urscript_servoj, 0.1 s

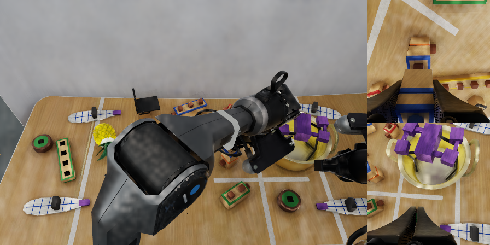R joints -50 71 -47 32 64 -63, 227 -251 155, 48 21 -85, 9 -98 -19, 2. L joints -50 105 -80 26 65 89, 320 -70 102, 28 20 -94, -55 83 1, 31. Camera -51 43 661, 60 0 -80, 0 -100 0
servoj([-0.8711, 1.2423, -0.8118, 0.5584, 1.1126, -1.1052]) # right
rq_move(250) # right
servoj([-0.8655, 1.8404, -1.4010, 0.4621, 1.1400, 1.5457]) # left
rq_move(176) # left

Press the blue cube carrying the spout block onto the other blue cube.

rq_move(247) # right
servoj([-0.8659, 1.8368, -1.4039, 0.4591, 1.1343, 1.5417]) # left
rq_move(207) # left
